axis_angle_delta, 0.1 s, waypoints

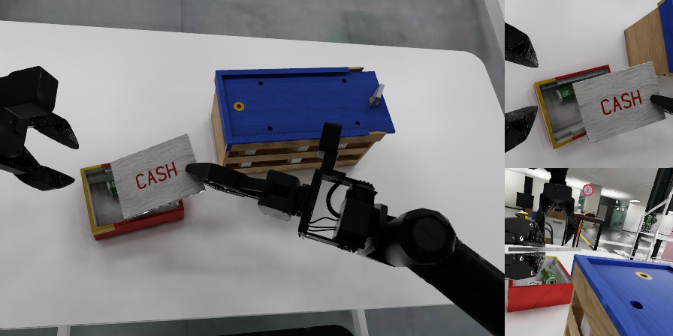R 445 162 119, 43 87 -23, 14 -31 -94, 6. L 480 351 86, 3 -50 -87, -99 7 -8, 52. Camera 151 209 735, 43 -20 -88, -10 -98 17

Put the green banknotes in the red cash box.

right position: 0.5 2.6 -0.6; rotation: 0.37 -0.79 0.49 0.5; gripper: 0.0
left position: -0.1 0.6 -3.4; rotation: -0.07 -0.18 -0.98 8.1; gripper: 5.2
